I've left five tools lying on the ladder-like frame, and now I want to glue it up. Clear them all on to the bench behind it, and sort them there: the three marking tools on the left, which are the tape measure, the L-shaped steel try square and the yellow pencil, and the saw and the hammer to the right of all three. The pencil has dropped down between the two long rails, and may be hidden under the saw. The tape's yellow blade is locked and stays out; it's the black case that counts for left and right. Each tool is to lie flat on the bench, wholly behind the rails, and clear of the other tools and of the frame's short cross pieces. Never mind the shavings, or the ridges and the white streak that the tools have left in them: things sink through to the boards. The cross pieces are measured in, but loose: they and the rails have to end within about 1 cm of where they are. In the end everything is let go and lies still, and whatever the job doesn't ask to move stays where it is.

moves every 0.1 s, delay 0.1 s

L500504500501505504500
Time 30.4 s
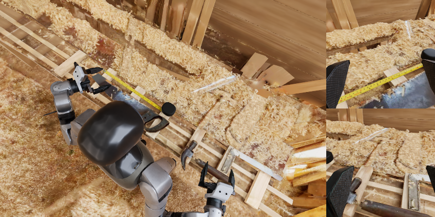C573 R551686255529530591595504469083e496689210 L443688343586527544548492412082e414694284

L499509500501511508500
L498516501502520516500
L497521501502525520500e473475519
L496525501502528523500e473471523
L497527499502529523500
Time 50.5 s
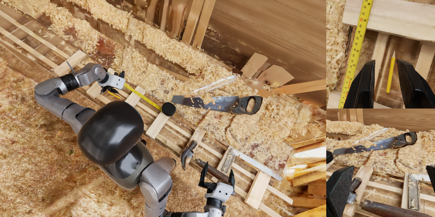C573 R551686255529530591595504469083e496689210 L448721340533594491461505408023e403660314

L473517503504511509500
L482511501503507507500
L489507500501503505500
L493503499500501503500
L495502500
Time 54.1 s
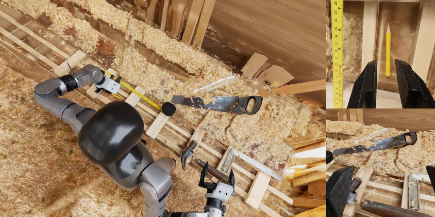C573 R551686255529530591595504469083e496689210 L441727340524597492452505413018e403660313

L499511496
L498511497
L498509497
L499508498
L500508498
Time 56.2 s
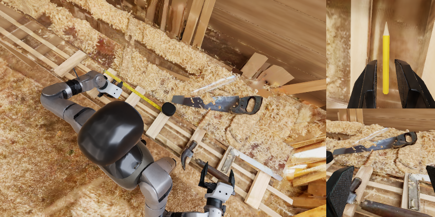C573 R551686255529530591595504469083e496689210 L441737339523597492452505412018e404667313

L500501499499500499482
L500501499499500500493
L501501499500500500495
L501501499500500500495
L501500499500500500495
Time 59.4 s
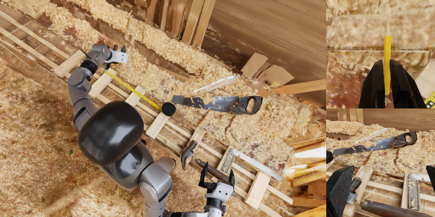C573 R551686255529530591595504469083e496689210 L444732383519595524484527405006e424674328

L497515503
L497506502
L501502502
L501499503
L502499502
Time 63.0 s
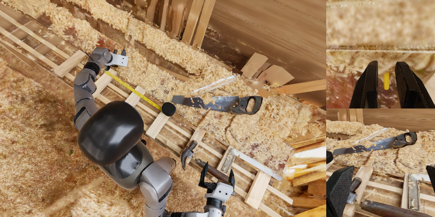C573 R551686255529530591595504469083e496689210 L442737383517595525483528405016e426675329

L502492502
L501486502
L501477502
L503471503
L504472502
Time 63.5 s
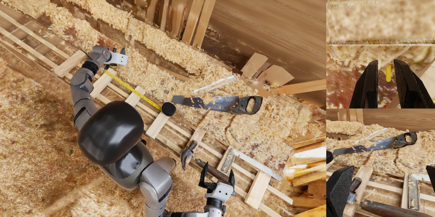C573 R551686255529530591595504469083e496689210 L441731383516595525482528406016e424674328

L504476501
L504485501
L503492502
L502496502
L503496502
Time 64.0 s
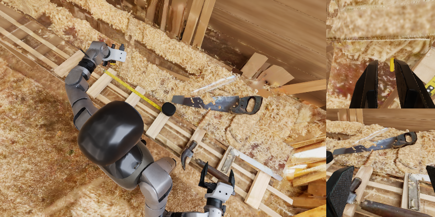C573 R551686255529530591595504469083e496689210 L442726383516595525482528406016e421671328

L502496502
L502496502
L502497502
L501497503
L501497503
L501497502
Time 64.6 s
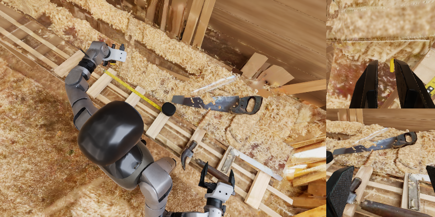C573 R551686255529530591595504469083e496689210 L442726383517595525483528405016e421671328

L502497502
L502497502
L501497502
L501497502
L501497503
L501497502
L501497502
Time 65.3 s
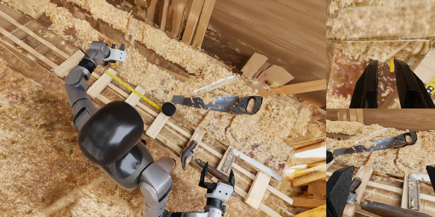C573 R551686255529530591595504469083e496689210 L442726383516595525483528405016e421671328

L502497502
L501496503
L501496503
L501497503
L502497502
L502496502
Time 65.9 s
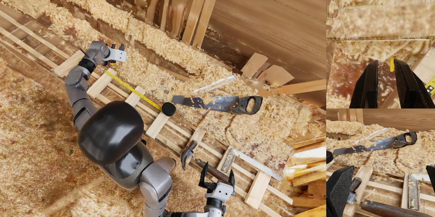C573 R551686255529530591595504469083e496689210 L442726383516595525483527405016e421671328

L502496502
L501497503
L501497503
L501497503
L502497502
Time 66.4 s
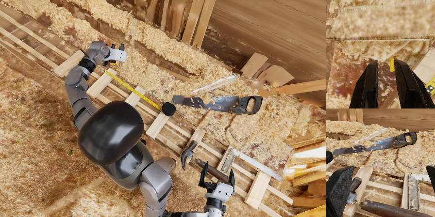C573 R551686255529530591595504469083e496689210 L442726383516595525483528405016e421671328

L502497502
L511490493499502499540
L521483483497504498540
L539477467494508496540
L551474456493510494533
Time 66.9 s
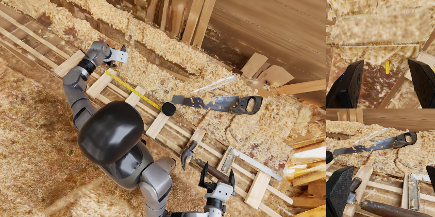C573 R551686255529530591595504469083e496689210 L446723379518596521480525405055e420670327

L560479447492512494521
L562486444491512494508
L562492443491512496500
L561496441491513498500
L558498441492513500500
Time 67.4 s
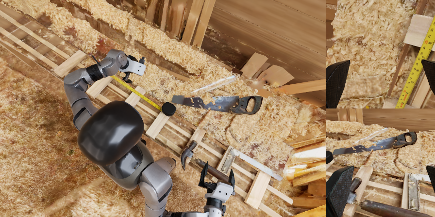C573 R551686255529530591595504469083e496689210 L472717356528596503465514407081e423671328

L556499442493512501500
L552501445494511502500
L550501448495510503500
L543503455497509504500
L538503462498508504500
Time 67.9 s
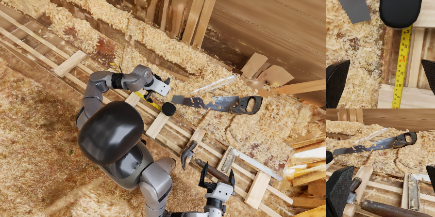C573 R551686255529530591595504469083e496689210 L499716328527595485447502415081e444676331

L527504474499505504500
L522502481500504502500
L513501491e516494499
L508498497e508493501
L504497500
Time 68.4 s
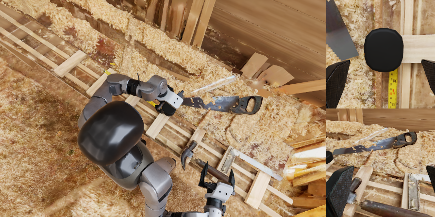C573 R551686255529530591595504469083e496689210 L506718320522596481443497418081e456677330

L503497500
L504496501
L504496501
L505496501
L505496501
L505496501
L505496500
L505496500
L505496500
L505496500
L505496500
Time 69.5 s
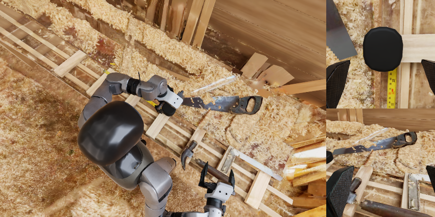C573 R551686255529530591595504469083e496689210 L506718320522596481443496418081e456676330

L504497500
L503498500
L502498500
hold
hold
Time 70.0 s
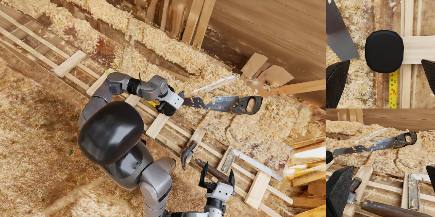C573 R551686255529530591595504469083e496689210 L507717320522596482442498418081e456676330

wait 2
L500505501501500501500
L500509501
L500512501501500502500
L499512501
L499512501501500502500
L499511501501500502500
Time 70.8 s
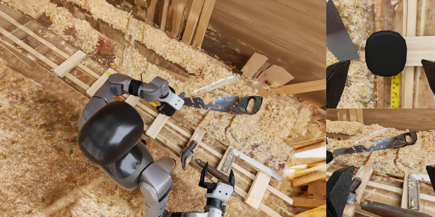C573 R551686255529530591595504469083e496689210 L507720320521596483442498419081e457677329

L500511500501500502500
L499510500501500502500
L499509500
L498508501501499502500
L499508501
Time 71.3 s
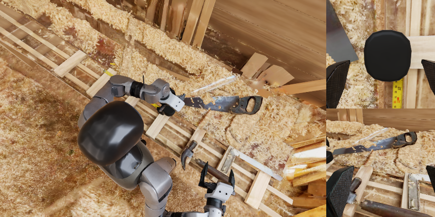C573 R551686255529530591595504469083e496689210 L508724320519597485441499419081e458678328

L499508500
L498507500
L498506500500500502500
L499506501
L499507501
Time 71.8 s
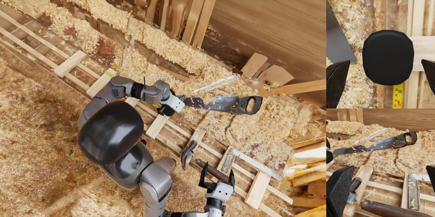C573 R551686255529530591595504469083e496689210 L507727320517597485442498419082e458679328

L500507500501501501500
L499507500
L499508500
L498508500501500502500
L499506500
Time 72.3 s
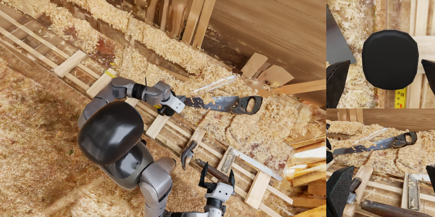C573 R551686255529530591595504469083e496689210 L508729320516598486441498419082e459680327

L498504500
L499502501
hold
hold
L499501500500499500460
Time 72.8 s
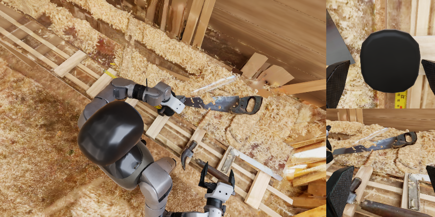C573 R551686255529530591595504469083e496689210 L507729320515598487441498419082e459680327

L499501500500499500460
L499501500500500500460
L499501500500500500460
L499501500500500500460
L499501500500500500460
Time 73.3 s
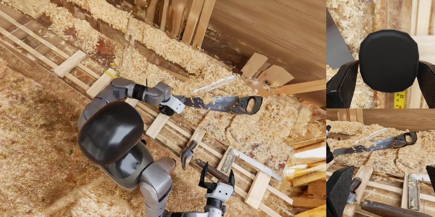C573 R551686255529530591595504469083e496689210 L507729320515598487441498419060e459680327

L500494500499500499490
L500487500498500498490
L500481499497500497490
L501477498496500496490
L501484498497500497490
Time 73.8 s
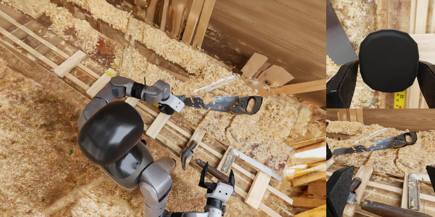C573 R551686255529530591595504469083e496689210 L507725321518597486441499419060e458679328

L501491499
L501496499
L501497499
L500497499
L500498500
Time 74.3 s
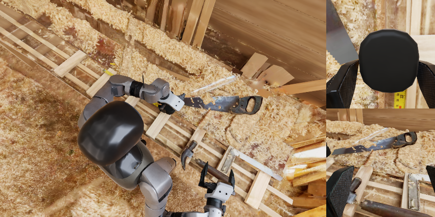C573 R551686255529530591595504469083e496689210 L507723320519597485442499419060e458678329

hold
hold
hold
L499497508501500501490
L497494515503500502490
L491493534506500502490
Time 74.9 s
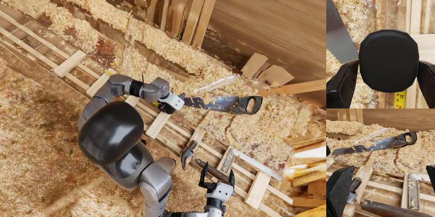C573 R551686255529530591595504469083e496689210 L507721323519597486442500419060e456676330

L486495546507501502490
L481499560508501500490
L480501563507502497490
L480505565507501495490
L481508564507501494490
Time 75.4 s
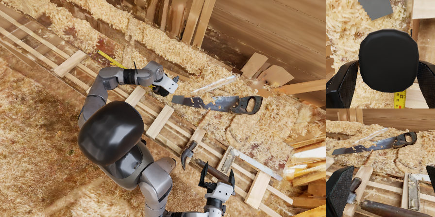C573 R551686255529530591595504469083e496689210 L499721347519598497441509420060e450672333

L485515555507501494490
L487521549506500494490
L491525533504500495490
L494526520502500496490
L495521510
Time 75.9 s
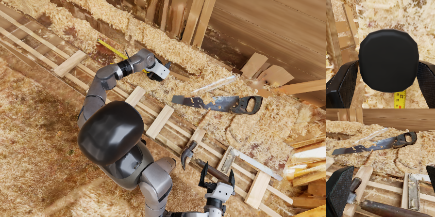C573 R551686255529530591595504469083e496689210 L495728364527596503442519421060e448672333

L497516506
L497509504
L497505502
L498502502
L498501501
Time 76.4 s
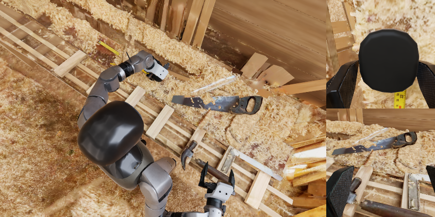C573 R551686255529530591595504469083e496689210 L494733366529596504442520421060e450674332

L498502501
L498501501
L497502502
L497502502
L497502502
L498501501
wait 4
L499501501500500500523
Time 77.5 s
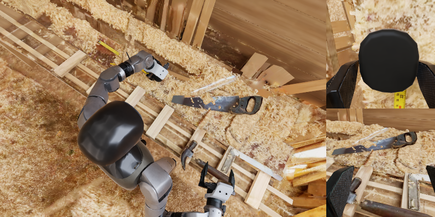C573 R551686255529530591595504469083e496689210 L494733366528596504442521421060e450674332

L499500500500500500522
L499500500500500500519
hold
hold
hold
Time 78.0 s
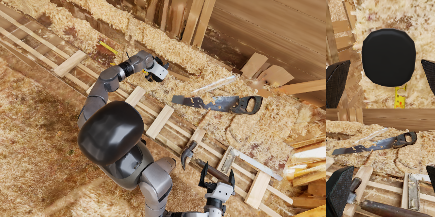C573 R551686255529530591595504469083e496688210 L494733366529596504442521421081e450674332

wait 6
R499503501498494499469 L500493501
R497507502495488497469 L500486501
R496513503490479495481 L499474500498497499500
R494518504486474494500 L499466499497494497500
R494521504483471494500e527477486 L494464496492485493500
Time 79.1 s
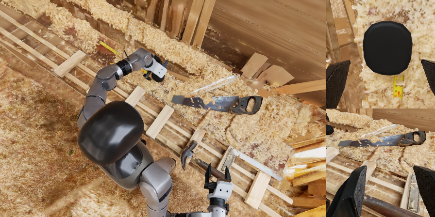C573 R550689256511537592599497489053e502685208 L491727367527596505445520419081e445672333

R493524503481471494500e528473487 L489467494488479490500
R492525503480470495500 L483470492484473488500
R492523505481471497500 L482470492483471487500
R494526502478472497500 L479469492485470485500
R494527500477472497500e533475506 L477469492487470483500
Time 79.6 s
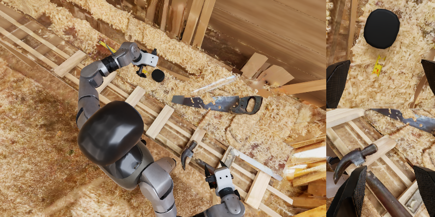C573 R547698258480561576595493531053e513677206 L483717366537593500477509403081e433669333

R494528499477472498500e533473509 L469467492494472478500
R494528500478472499500 L464465491500473475500
R494525502482476501500 L461459493507474472500e439504451
R495526499482478501500 L467450497512475468500e450515442
R496522496485481501500e521490520 L462446505516474468500
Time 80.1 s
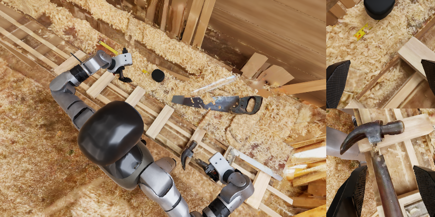C573 R545708259457581541574506567053e527669212 L462712358558581510522497402081e410668319

R497520496487483501500e519489519 L454446509518473472500
R498515496490487501500 L458455506515477477500
R498511499493490502500 L463466502512482483500
R500506498495494501500 L479479501508491491500
R501503498497497500500 L490489500504496496500
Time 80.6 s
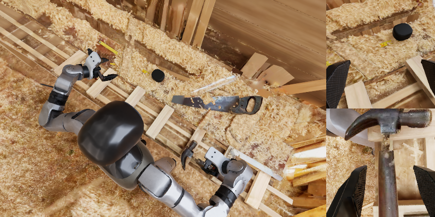C573 R543715259449584517557519580053e534667219 L446696359572553545554499416081e400677296

R502500499 L496496499
R504498501 L497498499
R505497501 L497499499
R505497501 L497499499
R505497501 L497500499
R505497501 L497500499
R505497501 L497500499
R505497501 L497500499
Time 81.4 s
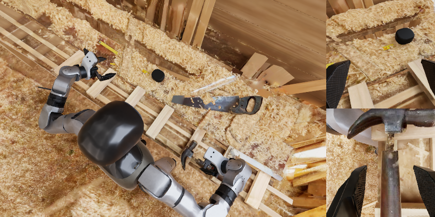C573 R542716258448584514556521580053e534667220 L445695359572550548555499417081e400677294

R504497502 L497500499
R504498502 L497499499
R504498502 L498500499
R504498502
R504498502
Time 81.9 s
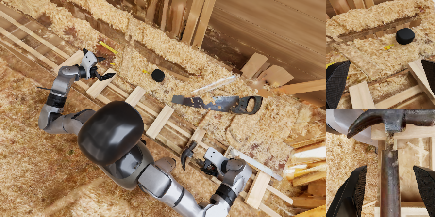C573 R542716258448584514556521580053e535667220 L444694359572550548556500417081e400677293

R504498502
R503498501
R502498500
R502499501
R502499501
R502499500
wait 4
R500504500
R499510499
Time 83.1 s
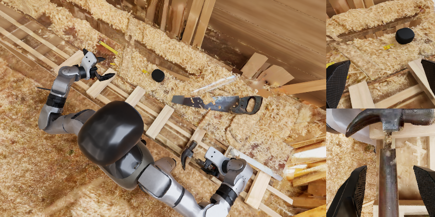C573 R543716258449585514556520580053e535667220 L444694359572550548556499417081e400677293

R497515499
R495517498e501499501
R496516498e502496502
R496513498
R495509501
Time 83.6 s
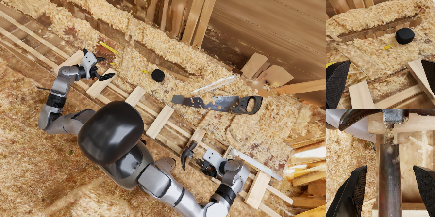C573 R543722257450586513556520580053e535667220 L444694359572550548556499417081e400677293

R497506501
R496506502
R497507501e503497503
R497508501e503496503
R496508500
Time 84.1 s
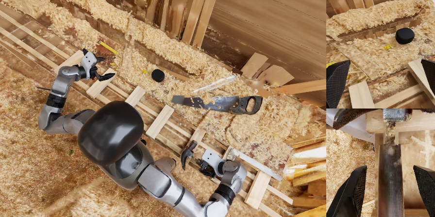C573 R542725257450586513556520581053e535667221 L444694359572550548556499417081e400677293

R496506501
R498502502
R498500502
R498500502
R498500503
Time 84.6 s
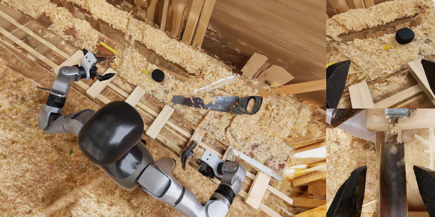C573 R542726256450586513556520580053e535667221 L444694359572550548556499417081e400677293

R498500502
R498500502
R498500502
R498500502
R498500502
R498500502
R498500502
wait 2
R500500500500500500460
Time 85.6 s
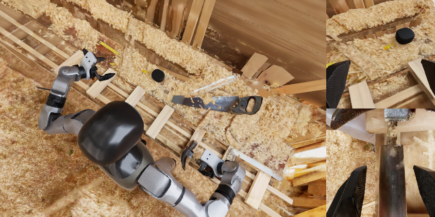C573 R541726257449585514556520580053e535667221 L444694359572550548556499417081e400677293

R500500500500500500460
R500500500500500500461
R499500499500500500474
R499500499500500500474
R499500499500500500473
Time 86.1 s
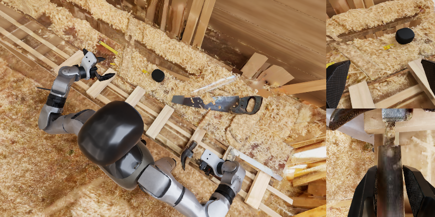C573 R542726257450585515556519580027e535666221 L444694359572550548556499417081e400677293

R500496500
R500492501
R501485502
R504480503
R505478505
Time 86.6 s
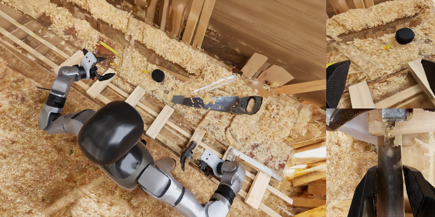C573 R541724257449585514556521580027e535665221 L444694359572550548556499417081e400677293

R504480505
R503486505e504487503
R503492504e503491503
R502496502
R500498501
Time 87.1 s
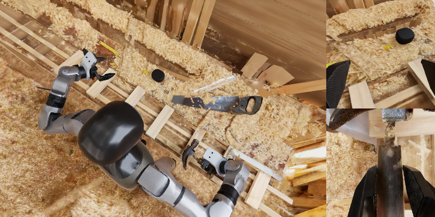C573 R542719258450585514557520580027e536660221 L444694359572550548556499417081e400677293

R502497502
R502497502
R503497502
R503496502
R507496506500503499490
R511495510500507498490
R518493517500514497490
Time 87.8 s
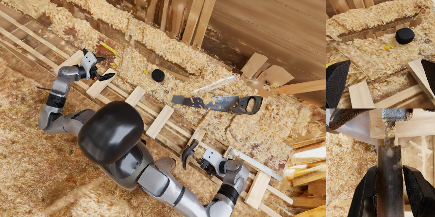C573 R542719258450585515558521579027e537661221 L444694359572550548556499417081e400677293

R522493520500519496490
R526492524500522495490
R527492524499523495490
R528492525499524495490
R528492524499525495490
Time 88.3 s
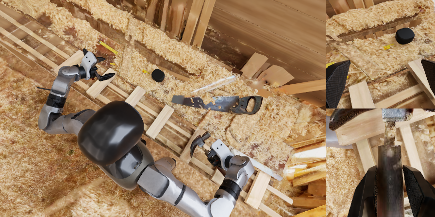C573 R552717267462589526580518557027e538661224 L444694359572550548556499417081e400677293

R531494525500529495490
R533495526501532494490
R536495528502536494490
R537494527502537493490
R537493527503538493490
